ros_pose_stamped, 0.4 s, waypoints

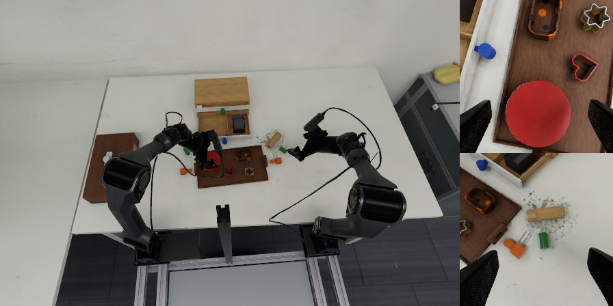R 315 -251 135, 50 44 -75, 66 -75 0, 89. L 318 83 75, 11 -42 -90, -97 -24 0, 99. Camera -171 18 954, 49 -1 -87, -5 -100 -1
right_pose: {position: {x: 0.3145, y: -0.2508, z: 0.1348}, orientation: {x: -0.874, y: -0.330, z: -0.333, w: 0.124}}
right_gripper: {position: 0.0891}
left_pose: {position: {x: 0.3183, y: 0.0834, z: 0.0753}, orientation: {x: 0.769, y: -0.599, z: 0.177, w: 0.138}}
left_gripper: {position: 0.0993}

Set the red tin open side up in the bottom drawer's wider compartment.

right_pose: {position: {x: 0.3143, y: -0.2509, z: 0.1347}, orientation: {x: -0.874, y: -0.330, z: -0.333, w: 0.124}}
right_gripper: {position: 0.0897}
left_pose: {position: {x: 0.3117, y: 0.1130, z: 0.0824}, orientation: {x: 0.784, y: -0.586, z: 0.165, w: 0.125}}
left_gripper: {position: 0.0998}
